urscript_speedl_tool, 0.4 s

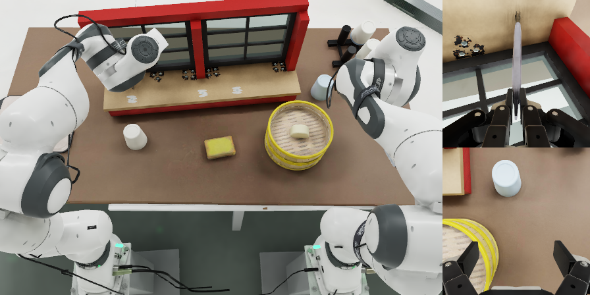R 418 929 636, -2 96 27, 100 0 7, 88. L -301 935 768, -31 78 54, -95 -30 -10, 11. Camera 1135, -1 91 42, 100 1 0

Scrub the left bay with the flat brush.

speedl(in_tool([0.000, 0.000, 0.000, 0.00, 0.00, 0.00]), a=5) # right
rq_move(0) # right
speedl(in_tool([0.035, 0.124, 0.021, 0.01, -0.01, 0.00]), a=5) # left
rq_move(255) # left
